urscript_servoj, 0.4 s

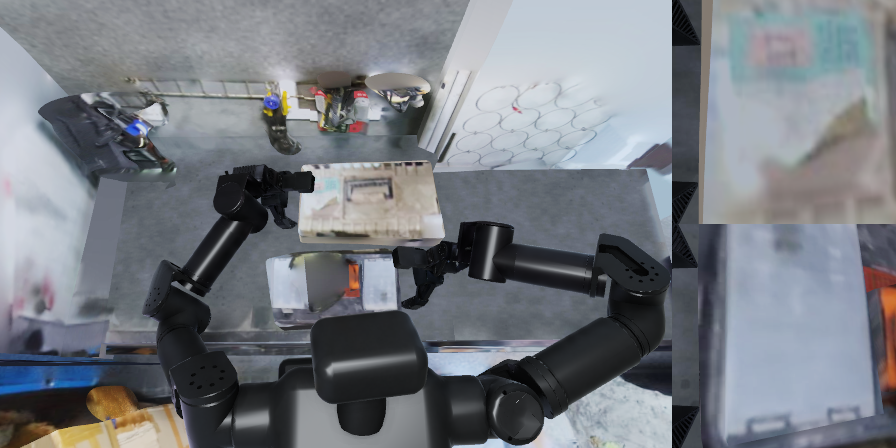R joints 79 -116 -51 -129 -49 31 29, 275 -137 24, -12 45 -88, 99 2 -13, 103. L joints -45 32 -46 -87 -23 31 -81, 516 134 21, 5 -33 -94, -100 7 -7, 103. Camera 60 33 1183, 33 -1 -95, -3 -100 0
servoj([1.3830, -2.0197, -0.8958, -2.2444, -0.8528, 0.5477, 0.5084]) # right
rq_move(0) # right
servoj([-0.7784, 0.5557, -0.8004, -1.5211, -0.4076, 0.5450, -1.4189]) # left
rq_move(0) # left

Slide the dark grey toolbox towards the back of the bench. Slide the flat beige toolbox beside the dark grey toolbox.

servoj([1.3855, -2.0255, -0.9009, -2.2478, -0.8599, 0.5425, 0.5079]) # right
servoj([-0.7778, 0.5445, -0.8055, -1.5327, -0.4042, 0.5427, -1.4223]) # left
